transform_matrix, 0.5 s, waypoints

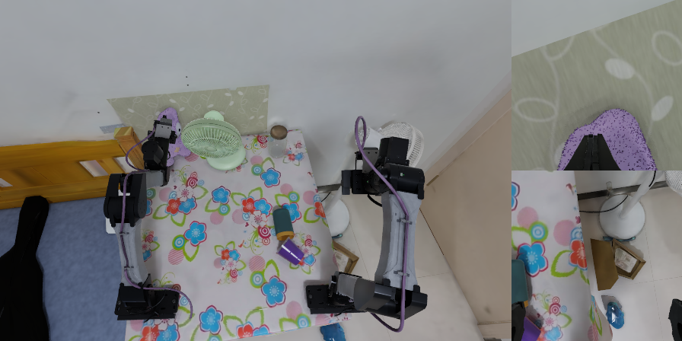R 272 -359 606, 47 0 -88, -2 -100 -1, 90. L 631 297 519, 97 -4 23, 4 -94 -32, 0. Camera -119 -37 1312, 53 -2 -85, -3 -100 0
right matrix: 0.884 -0.022 0.467 0.272 -0.026 -1.000 0.001 -0.359 0.467 -0.013 -0.884 0.606; gripper: 0.090
left matrix: -0.226 0.041 0.973 0.631 -0.325 -0.945 -0.035 0.297 0.918 -0.325 0.227 0.519; gripper: 0.000

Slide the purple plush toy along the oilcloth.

left matrix: -0.207 0.040 0.977 0.631 -0.322 -0.946 -0.030 0.297 0.924 -0.321 0.209 0.514
